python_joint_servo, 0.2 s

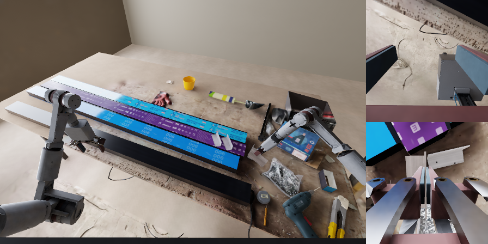R joints 145 -47 -135 -84 63 92 -12, 589 -391 98, 20 11 -97, 63 -78 4, 2. L joints -115 -85 103 -114 -12 134 -19, 533 410 192, 4 1 -100, 1 -100 -1, 78. Torso joints 644. Base. Camera 114 1 803, 71 0 -71, 0 -100 0
right.servo_j([2.535, -0.820, -2.358, -1.473, 1.093, 1.609, -0.202])
right.gripper.move(0.002)
left.servo_j([-2.000, -1.487, 1.796, -1.987, -0.206, 2.345, -0.338])
left.gripper.move(0.078)
torso.move(0.644)
base.move(0.000, 0.000, 0.000)

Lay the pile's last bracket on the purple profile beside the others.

right.servo_j([2.544, -0.977, -2.264, -1.328, 0.912, 1.644, -0.034])
right.gripper.move(0.000)
